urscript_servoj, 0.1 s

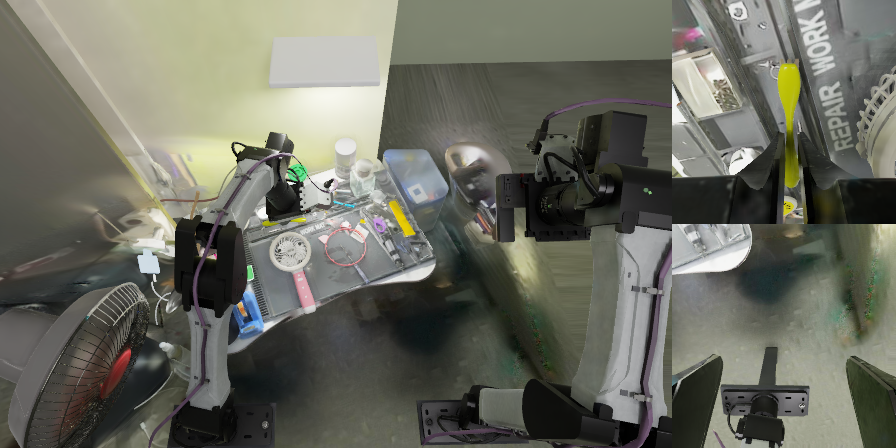R joints -11 85 110 -88 -6 -10, 273 -296 305, 47 1 -88, 1 -100 -1, 87. L joints -13 134 114 -64 14 73, 456 142 36, 5 -26 -96, -100 -7 -3, 9. Camera -11 14 860, 48 0 -88, -2 -100 -1
servoj([-0.1982, 1.4921, 1.9268, -1.5299, -0.0990, -0.1829]) # right
rq_move(0) # right
servoj([-0.2186, 2.3321, 1.9847, -1.1176, 0.2411, 1.2720]) # left
rq_move(229) # left

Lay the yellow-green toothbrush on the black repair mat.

rq_move(1) # right
servoj([-0.2086, 2.3080, 1.9967, -1.1224, 0.2348, 1.2542]) # left
rq_move(255) # left
